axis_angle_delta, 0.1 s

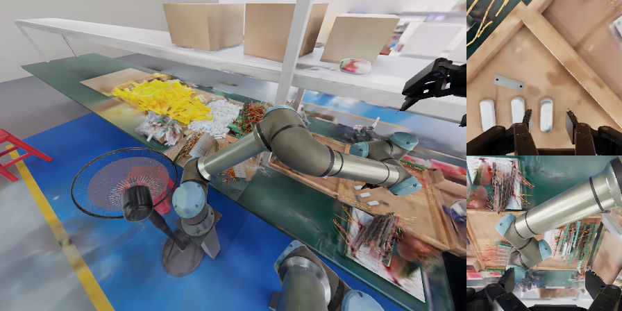R 324 -189 559, 49 0 -87, 0 100 0, 87. L 607 -330 54, 9 -9 -99, 71 70 0, 45. Camera -121 0 716, 57 38 -73, 55 -83 0

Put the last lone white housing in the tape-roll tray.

right position: 0.0 0.0 0.0; rotation: 0.86 -0.04 0.50 0.1; gripper: 8.7
left position: -2.6 4.0 3.2; gripper: 8.5
